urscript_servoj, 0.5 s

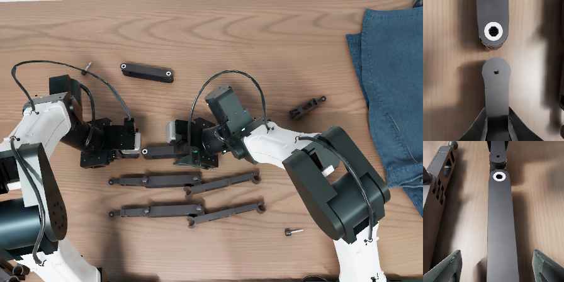R joints 35 123 67 2 -43 -43, 322 108 27, -2 81 -59, 100 3 0, 53. L joints 8 111 66 -49 19 99, 320 246 28, 0 -34 -94, -100 -2 1, 13. Camera 30 19 907, 34 1 -94, -2 -100 -2
servoj([0.6130, 2.1460, 1.1680, 0.0394, -0.7522, -0.7518]) # right
rq_move(107) # right
servoj([0.1426, 1.9362, 1.1525, -0.8531, 0.3402, 1.7318]) # left
rq_move(217) # left

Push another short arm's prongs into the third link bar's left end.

servoj([0.6129, 2.1469, 1.1757, 0.0339, -0.7430, -0.7488]) # right
rq_move(196) # right
rq_move(255) # left
